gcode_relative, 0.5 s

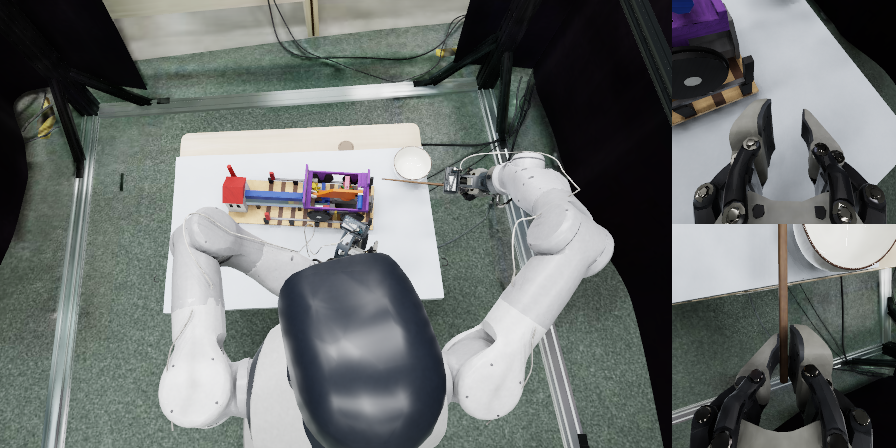R 513 -362 89, 30 46 -84, 95 -17 25, 6. L 358 -106 87, 64 -59 -49, -55 -80 25, 24. Camera 9 16 1235, 33 -2 -94, -5 -100 0

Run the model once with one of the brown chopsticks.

T1 G91 G1 X-31.4 Y-5.5 Z-37.2 A-0.1 B-0.8 C2.7 S0.0
T2 G91 G1 X0.0 Y0.0 Z0.0 A0.0 B0.0 C0.0 S23.7
